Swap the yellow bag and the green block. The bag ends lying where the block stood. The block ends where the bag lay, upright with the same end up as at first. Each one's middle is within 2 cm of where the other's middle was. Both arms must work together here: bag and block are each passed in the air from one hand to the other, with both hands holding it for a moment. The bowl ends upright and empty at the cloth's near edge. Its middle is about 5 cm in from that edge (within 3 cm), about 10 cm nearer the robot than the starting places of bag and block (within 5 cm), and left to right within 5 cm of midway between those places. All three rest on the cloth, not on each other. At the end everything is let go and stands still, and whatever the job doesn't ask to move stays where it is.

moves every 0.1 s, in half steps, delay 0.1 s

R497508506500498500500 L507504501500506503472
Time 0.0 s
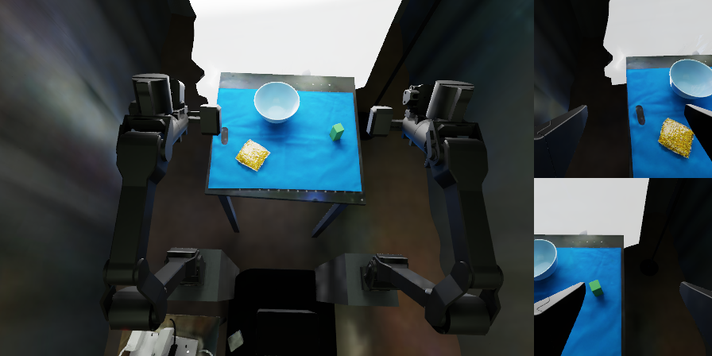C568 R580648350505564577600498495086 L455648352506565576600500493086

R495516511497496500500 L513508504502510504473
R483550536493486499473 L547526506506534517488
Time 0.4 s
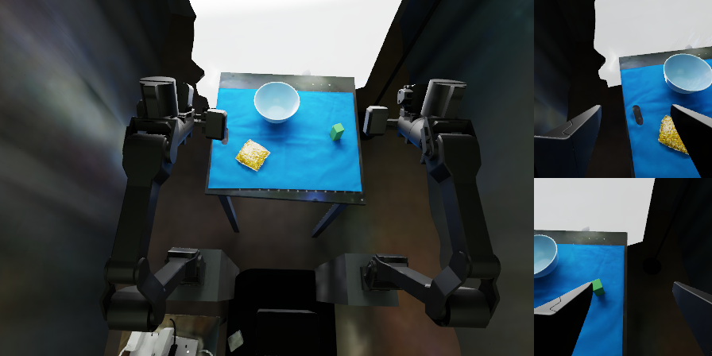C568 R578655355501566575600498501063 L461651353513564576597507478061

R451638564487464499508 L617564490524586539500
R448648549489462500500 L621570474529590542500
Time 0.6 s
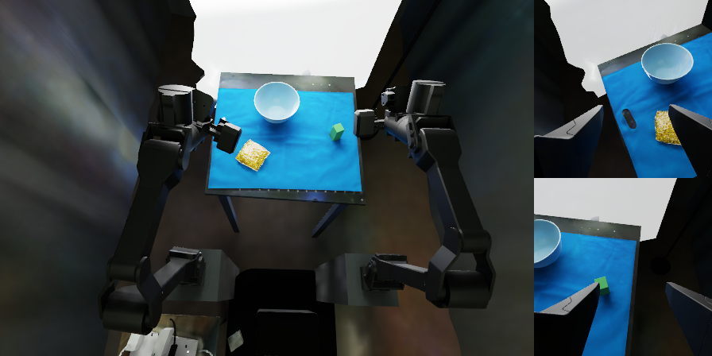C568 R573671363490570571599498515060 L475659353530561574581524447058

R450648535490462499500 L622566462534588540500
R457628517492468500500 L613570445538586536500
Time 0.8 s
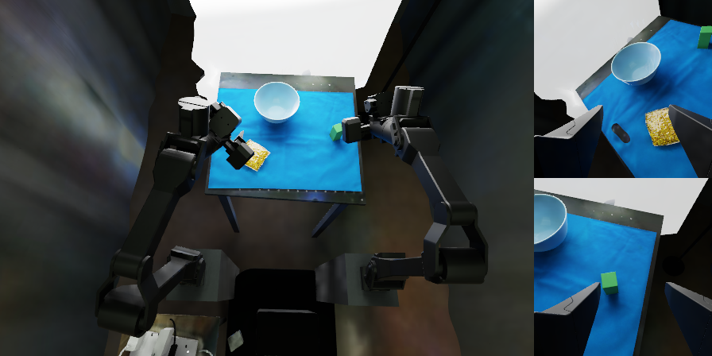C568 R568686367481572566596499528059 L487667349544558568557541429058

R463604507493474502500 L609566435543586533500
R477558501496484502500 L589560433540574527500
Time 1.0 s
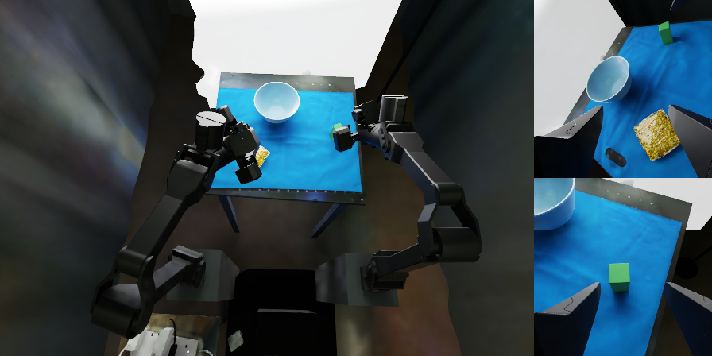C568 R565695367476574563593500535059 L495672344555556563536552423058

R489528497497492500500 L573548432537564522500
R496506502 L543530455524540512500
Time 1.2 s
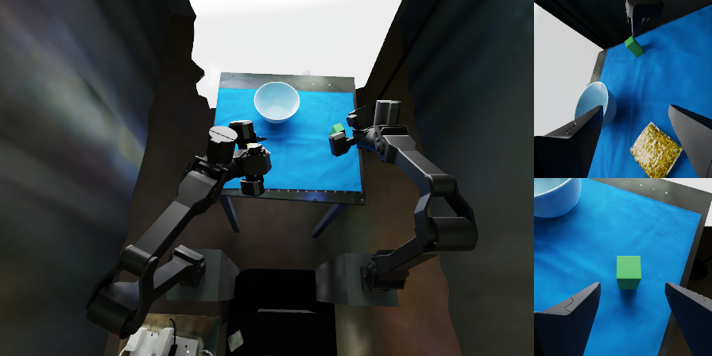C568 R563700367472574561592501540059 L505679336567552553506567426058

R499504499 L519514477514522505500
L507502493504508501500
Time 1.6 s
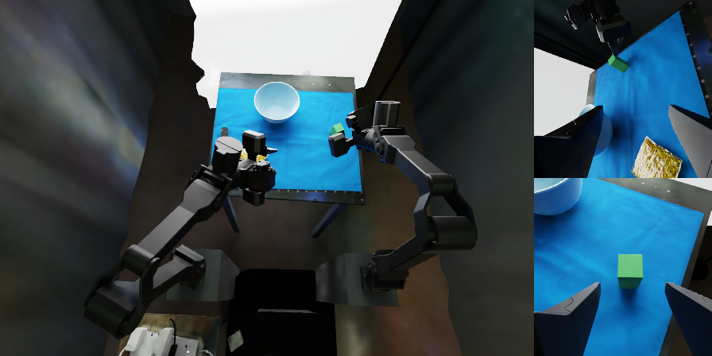C568 R563701367472575561592501540059 L508680333571551549497571430058

hold
hold
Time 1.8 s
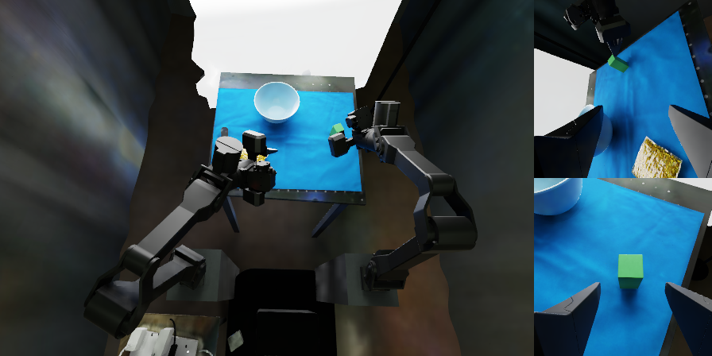C568 R563701367472575561592501540059 L508680333571551549497571430058

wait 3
R497506506
R496512513
R488530527
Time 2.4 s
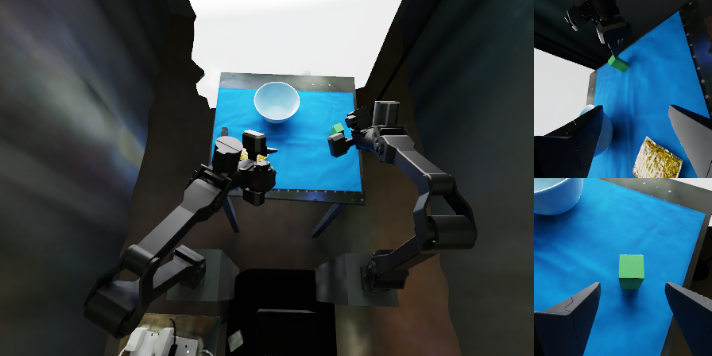C568 R563701368472575560591501541059 L508680333571551549497571430058

R483542539
R485536530
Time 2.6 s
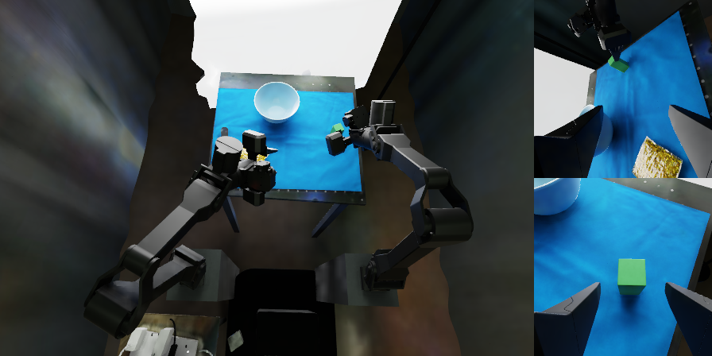C568 R561706372472575560591501541059 L508680333571551549497571430058

R493520519501502501500
R497510509501502501460
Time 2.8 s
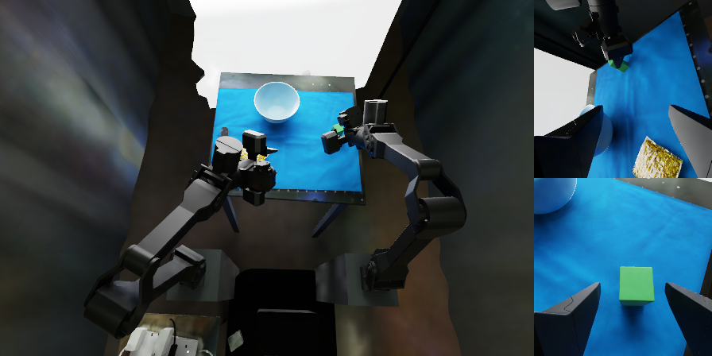C568 R560709373472575560591501541059 L508680333571551549497571430058

R500504506501500501460
R501500501500500500460
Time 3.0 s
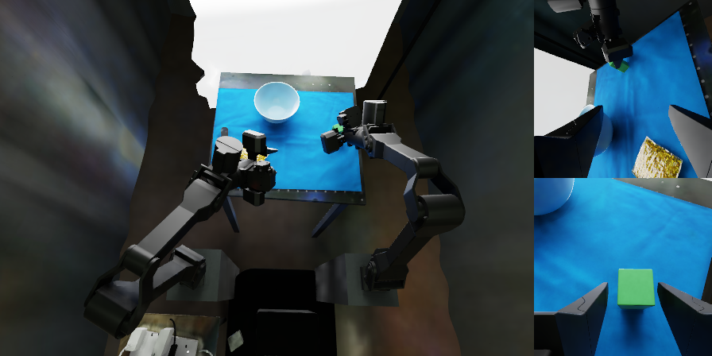C568 R560709374472574561592502540026 L508680333571551549497571430058

R500500500500500500475
R501500501501500499477
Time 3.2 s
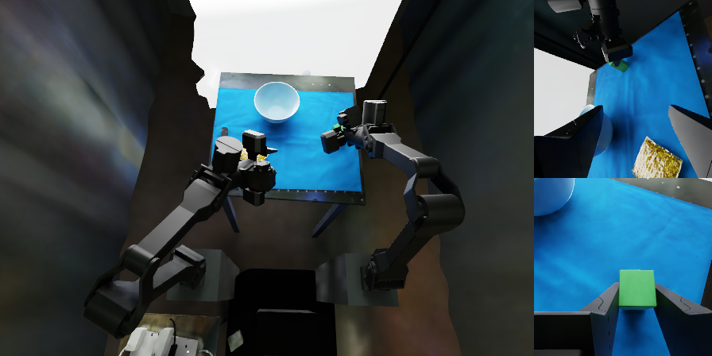C568 R560709374472574561592502540024 L508680333571551549497571430058

R500502500500500500477
R501502499499500499477
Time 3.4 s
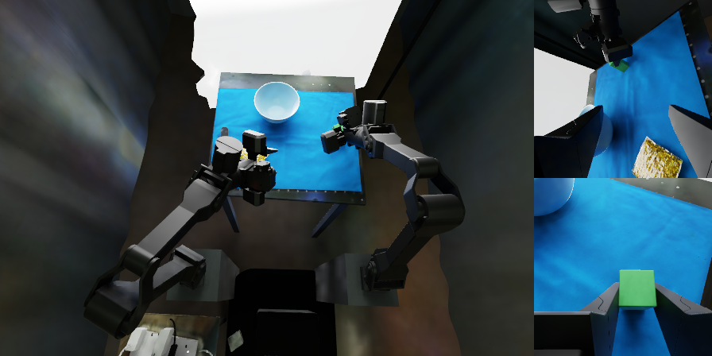C568 R560709374472574561592502540024 L508680333571551549497571430058

hold
hold
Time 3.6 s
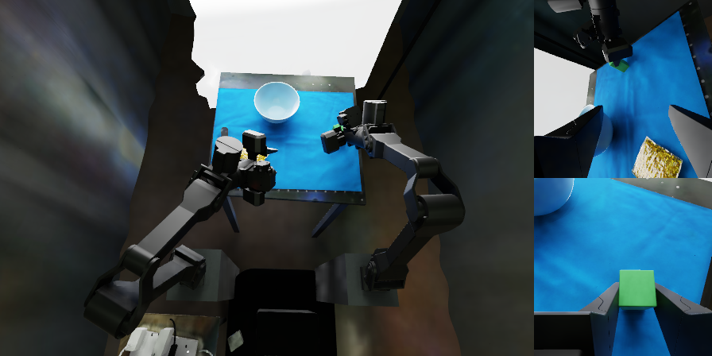C568 R560709374472574561592502540024 L508680333571551549497571430058

R500494500
R499486501
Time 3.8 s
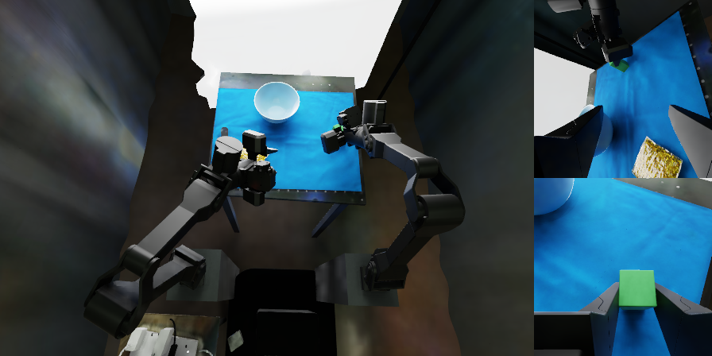C568 R560709374472574561592502540024 L508680333571551549497571430058

R490464496504496498490
R481446491506490497490
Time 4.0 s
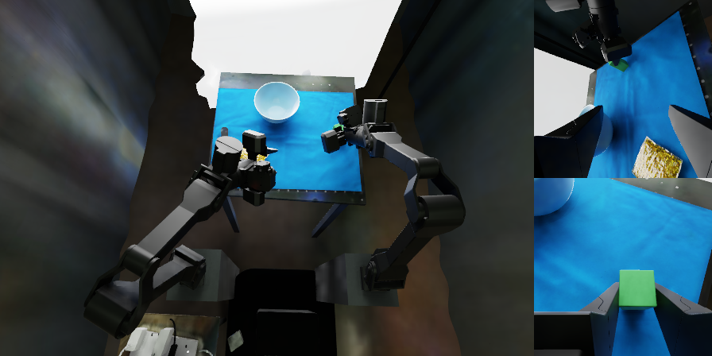C568 R560707374472574561591501540024 L508680333571551549497571430058

R443438470518466487490
R407438450528446477490
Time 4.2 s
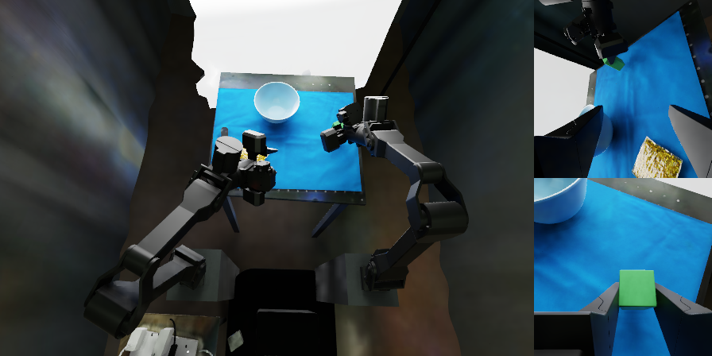C568 R557702372470573562589498545024 L508680333571551549497571430058

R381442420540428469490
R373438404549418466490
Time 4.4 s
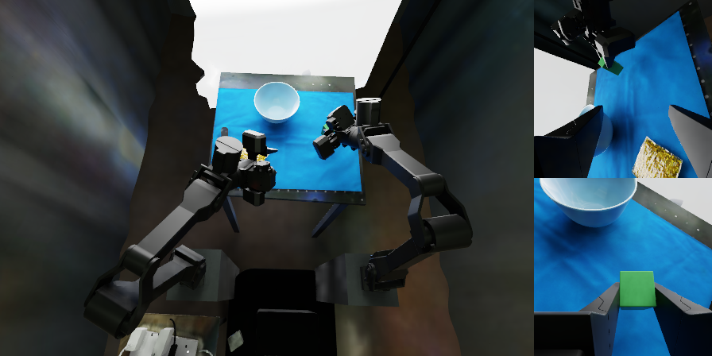C568 R546695366463569562577485562019 L508680333571551549497571430058

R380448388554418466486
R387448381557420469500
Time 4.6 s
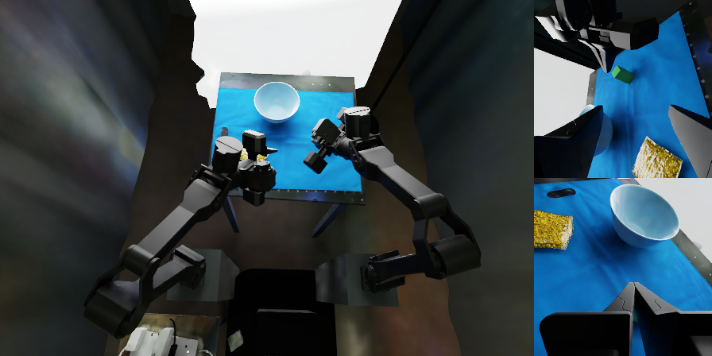C568 R534689357452563562553464577000 L508680333571551549497571430058

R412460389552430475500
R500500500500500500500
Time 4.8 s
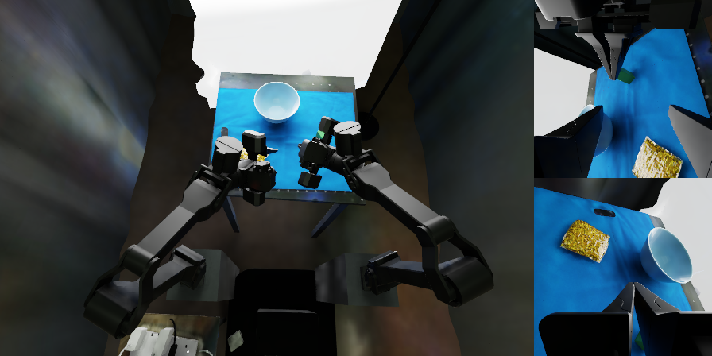C568 R521683342439555558521441578000 L508680333571551549497571430058

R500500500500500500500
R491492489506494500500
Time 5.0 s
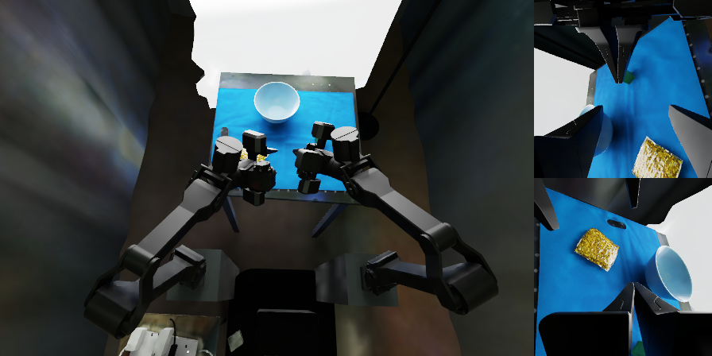C568 R523684344441556559526444579000 L508680333571551549497571430058

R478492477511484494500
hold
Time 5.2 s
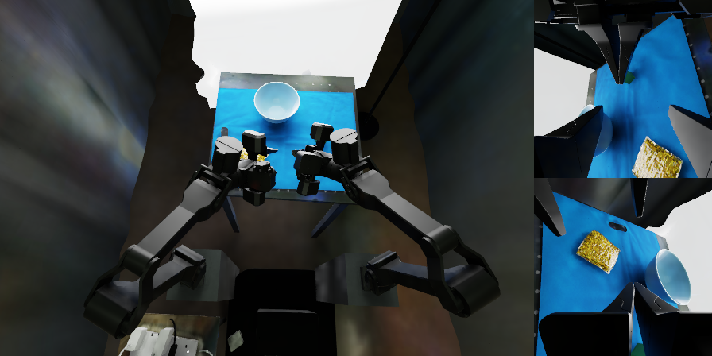C568 R520683342438554557520441578000 L508680333571551549497571430058

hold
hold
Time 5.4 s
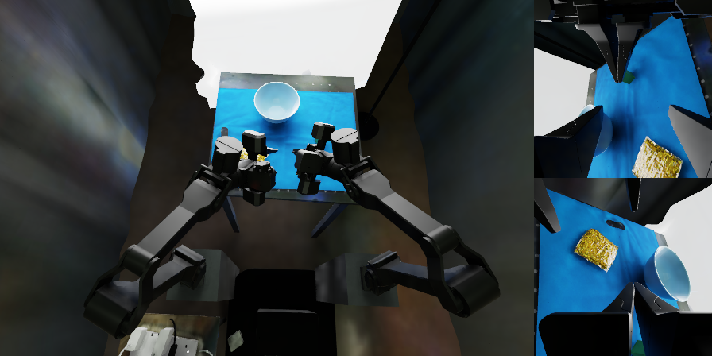C568 R521683342439555558521441578000 L508680333571551549497571430058

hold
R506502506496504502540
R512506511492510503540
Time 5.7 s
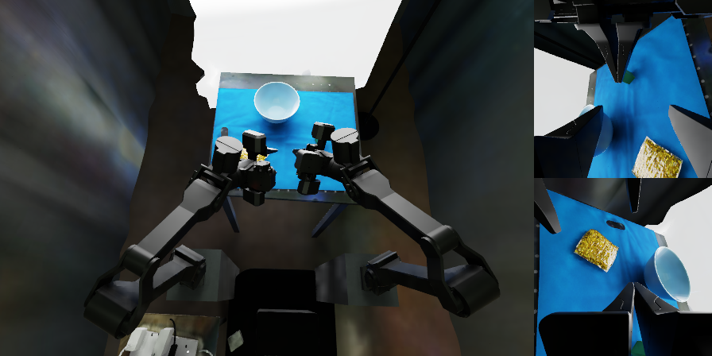C568 R521683342439555558521441578004 L508680333571551549497571430058

R538520536475530512540
R561538558459550519529
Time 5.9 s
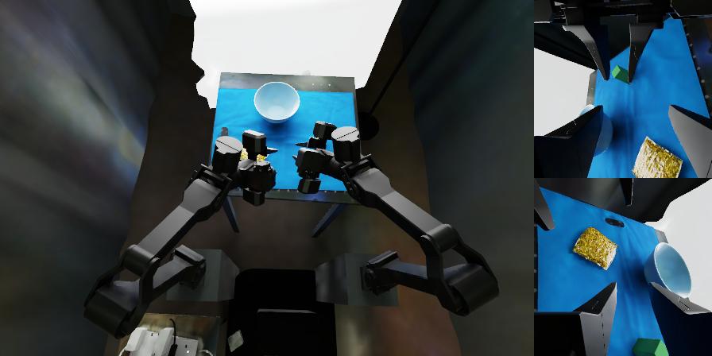C568 R522684344441556558526445579039 L508680333571551549497571430058

R587552571447568527512
R599558572443578531506
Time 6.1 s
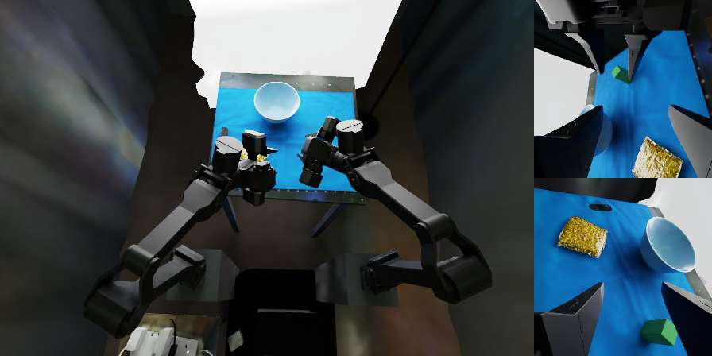C568 R531690352450563560551465579061 L508680333571551549497571430058

R602556561450576530500
R593552550457568528500
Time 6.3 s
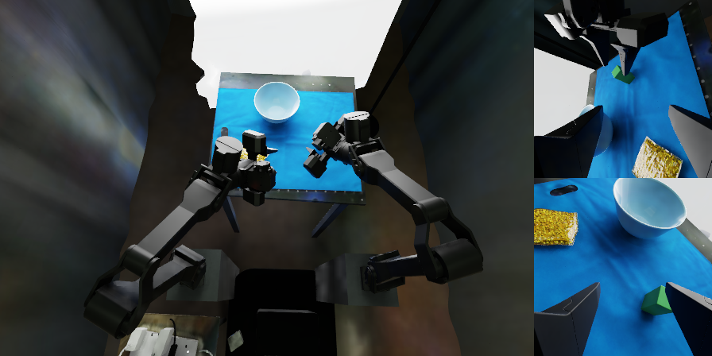C568 R540695357458568560570481569059 L508680333571551549497571430058

R560532530475544518500
R533518515486524509500
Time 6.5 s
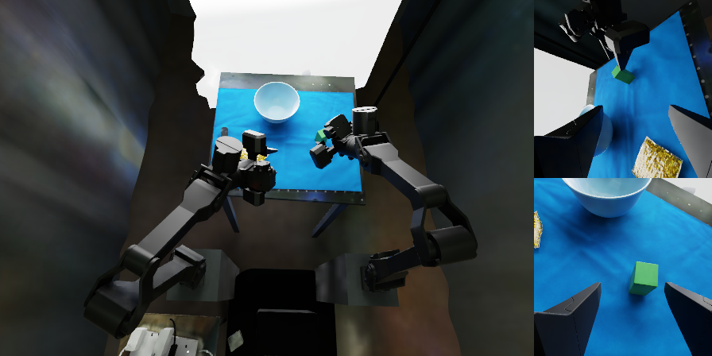C568 R548699362465573559584496554058 L508680333571551549497571430058

R509506505494508503500
R503500503
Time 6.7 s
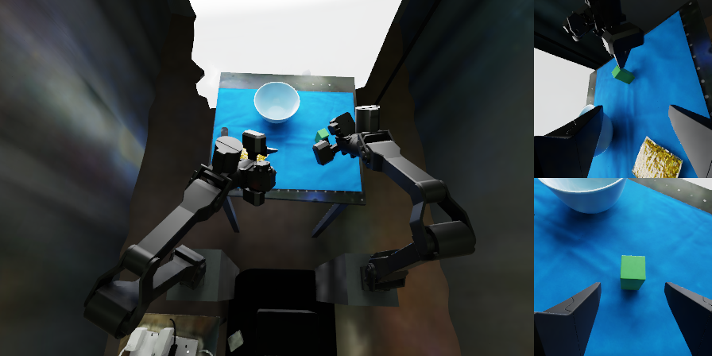C568 R551701363467575558587500549058 L508680333571551549497571430058

hold
hold
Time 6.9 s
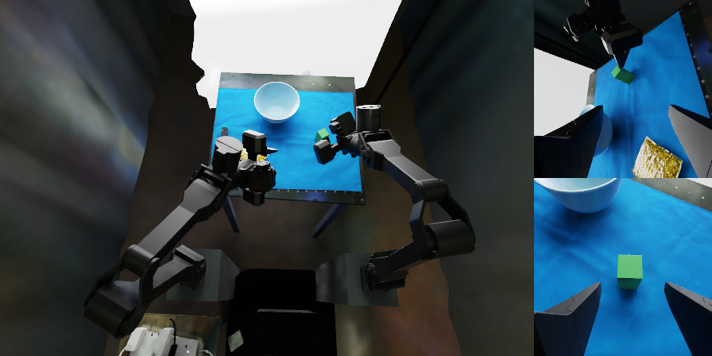C568 R551701363468575558588500548058 L508680333571551549497571430058

hold
R497506506
R495512511
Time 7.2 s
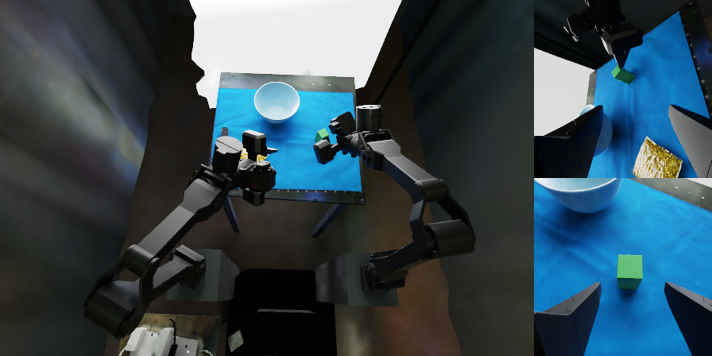C568 R551701363468575558587500548058 L508680333571551549497571430058

R487528526501502501500
R483542536
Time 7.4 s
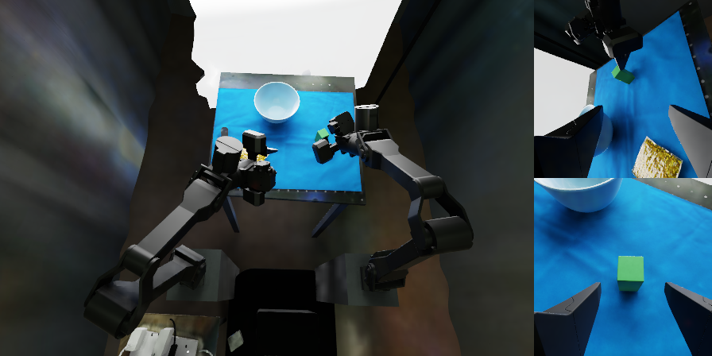C568 R550703364468575558587500548058 L508680333571551549497571430058

R485538527500504500500
R492522517
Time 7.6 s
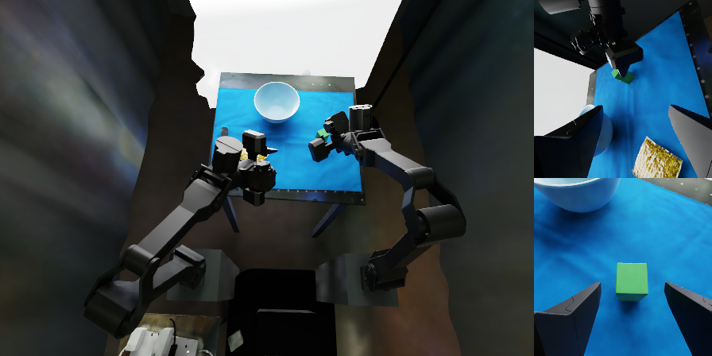C568 R548707368468574559588500548058 L508680333571551549497571430058

R495510509500502500460
R497504503500500500460
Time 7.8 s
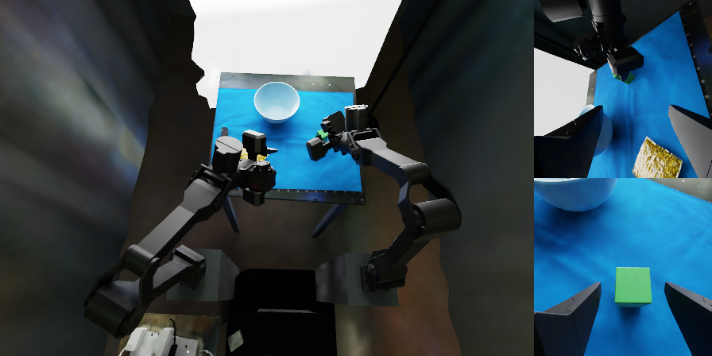C568 R547709369469574559588500547044 L508680333571551549497571430058

R499502499500500500460
R500500500500500500475
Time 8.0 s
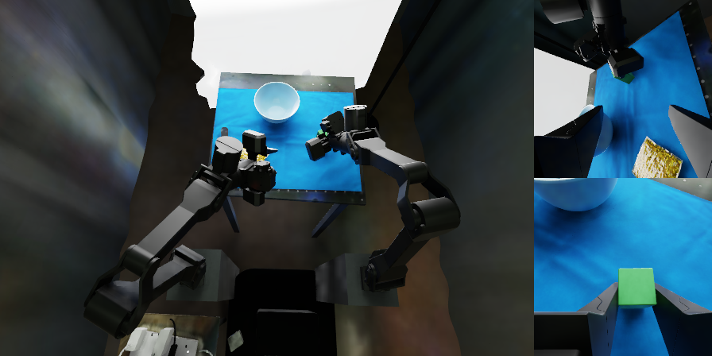C568 R547709369469574559588500547024 L508680333571551549497571430058

R500500500500500500477
R501500501500500500477
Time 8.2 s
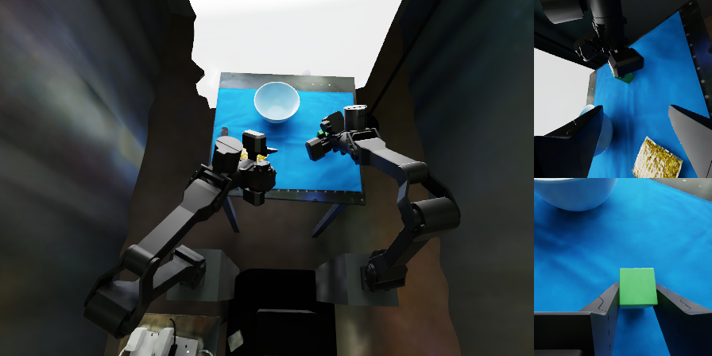C568 R547709369469574559588500547024 L508680333571551549497571430058

R500500500500500500477
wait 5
R500494500
R500486500
R493466496501496499490
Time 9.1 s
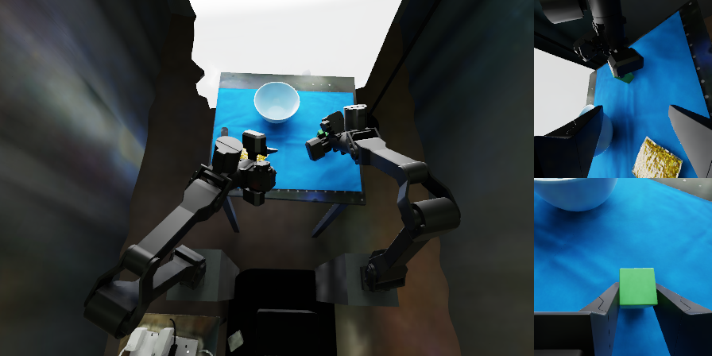C568 R547709369469575559588500547024 L508680333571551549497571430058

R487448493506490497490
R463438473518470490490
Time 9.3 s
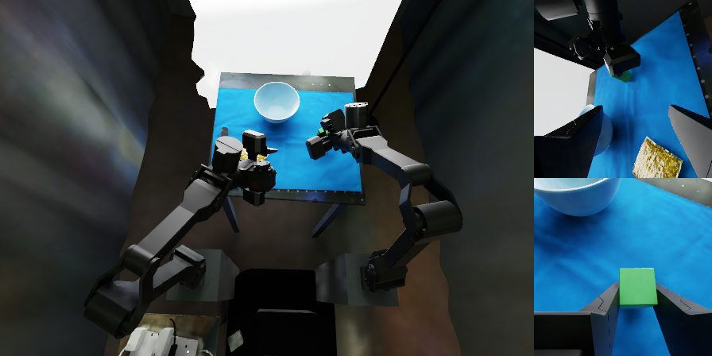C568 R546705369468574559588499548024 L508680333571551549497571430058

R438438452529450481490
R416440426542432471490
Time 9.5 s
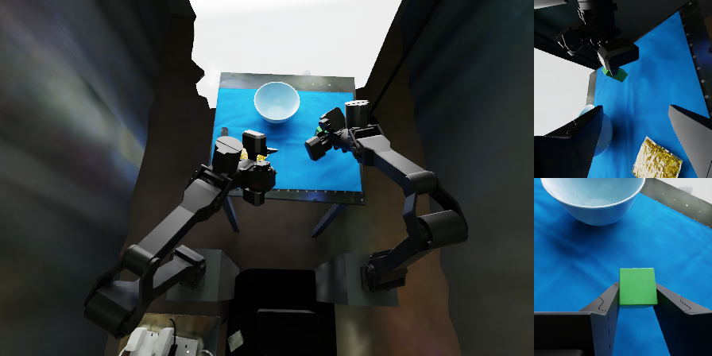C568 R542699366464572560581492558024 L508680333571551549497571430058

R409438413552424469490
R413442403557422469490
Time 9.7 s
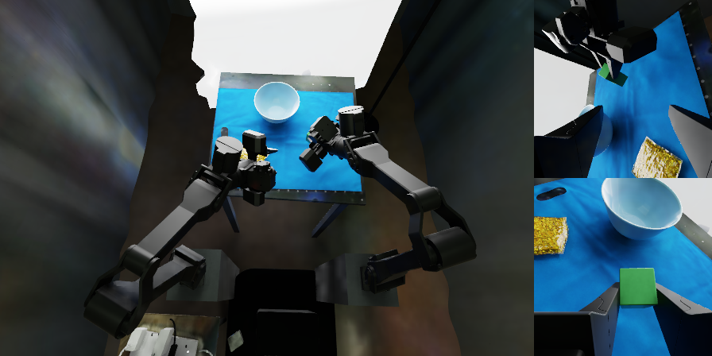C568 R533693358456566561563475573024 L508680333571551549497571430058

R421448397559424470490
R438458405555434475490
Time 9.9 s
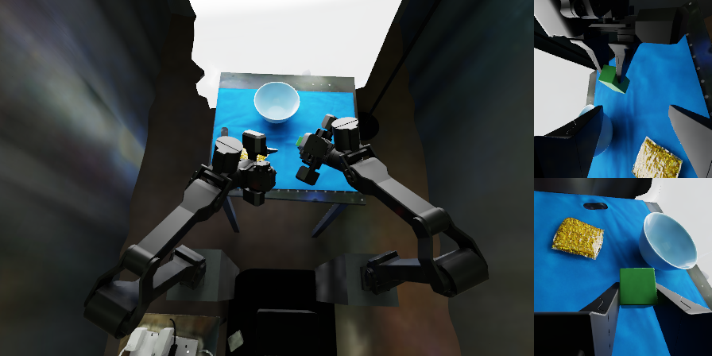C568 R525687348446559560538454580024 L508680333571551549497571430058

R450466414548444479490
R470478447531466488490
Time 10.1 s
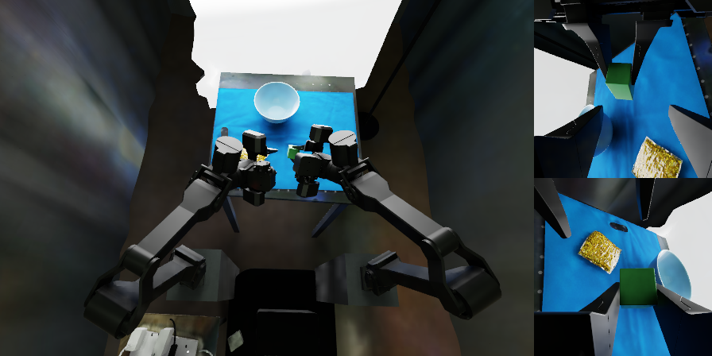C568 R519683339437553557515437576024 L508680333571551549497571430058

R485490472517482494490
R497496492506494497490
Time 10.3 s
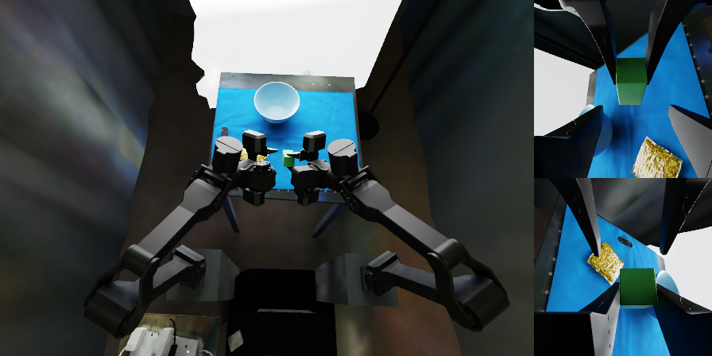C568 R516681334433550555504429570024 L508680333571551549497571430058

R498498496
hold
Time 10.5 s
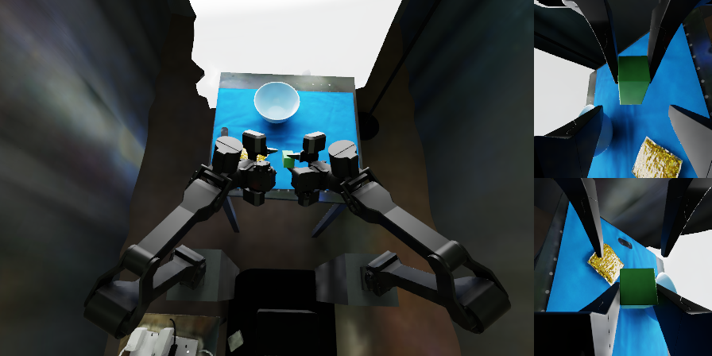C568 R516681333433550554502428570024 L508680333571551549497571430058

hold
hold
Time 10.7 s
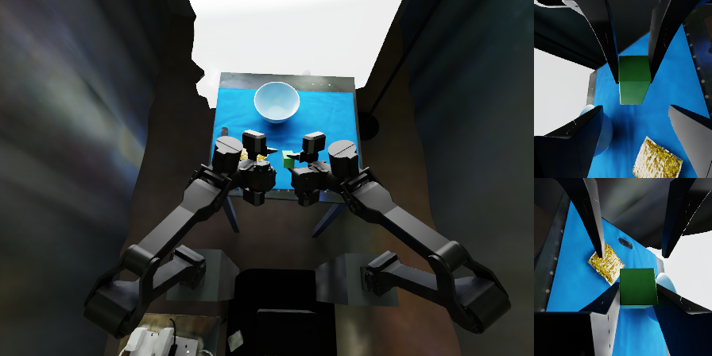C568 R516681333433550554502428570024 L508680333571551549497571430058

L509504505
L519508509500498497500
L536516520
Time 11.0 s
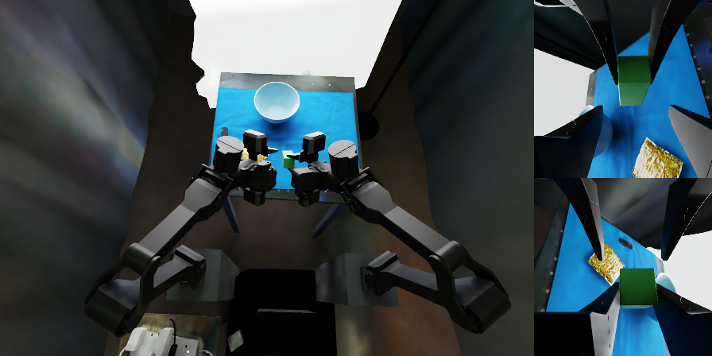C568 R516680333433550554502428570024 L509681333571551549497571430058

L549526524
L537522522
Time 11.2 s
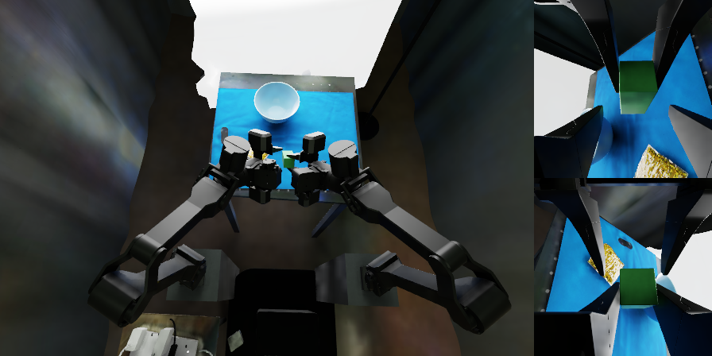C568 R516680333433550554502428569024 L513683335571550549498571430058

L520514514
L507506507499498499460
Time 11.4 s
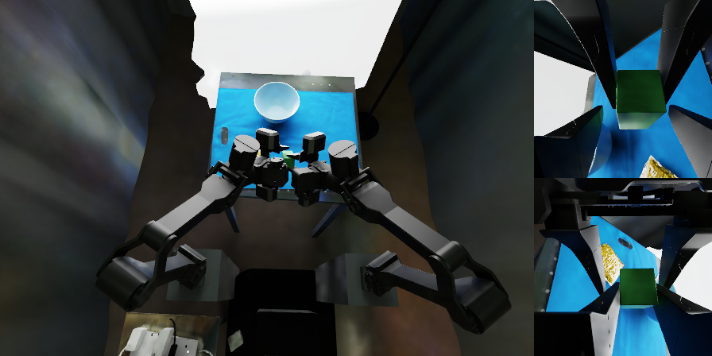C568 R516680333433550554502428569024 L517685338571550549498572430058

L503504503499498499460
L503500500500500500460
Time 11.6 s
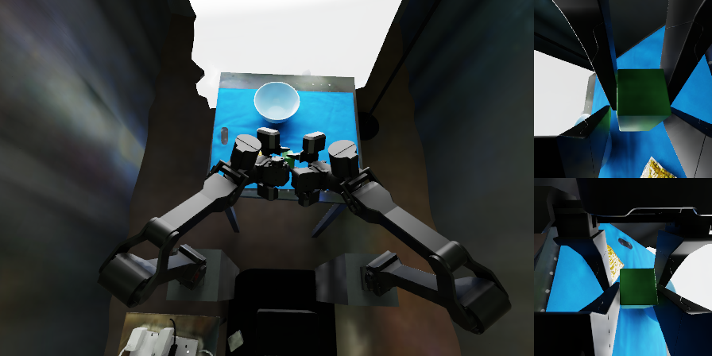C568 R516680333433550554502428570024 L517685338571550550499571430035

L500502500500500500475
L501500499500500500477
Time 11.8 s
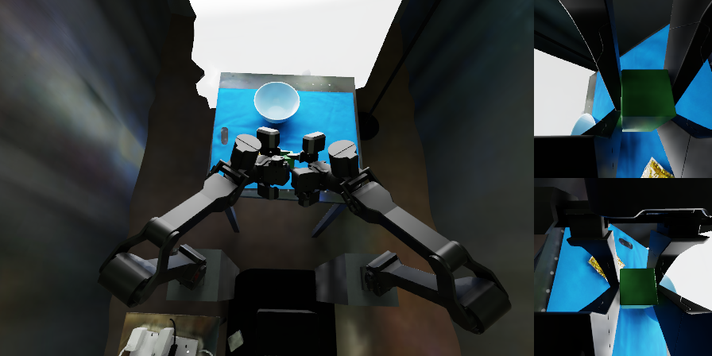C568 R516681333433551554502428570024 L517685338571550550499571430024

L500504497499500501477
L500500500500500500477
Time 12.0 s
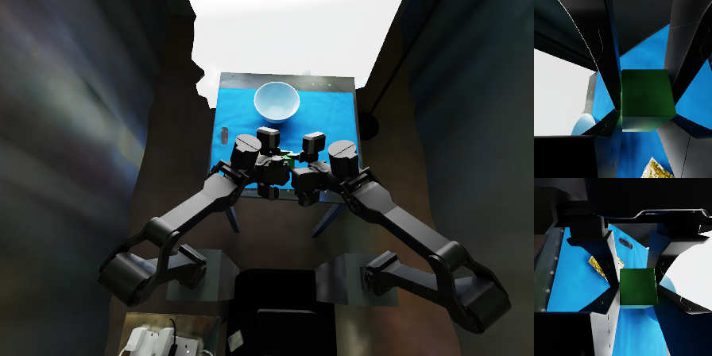C568 R516681333433551554502428570024 L517685338571550550499571430024

hold
hold
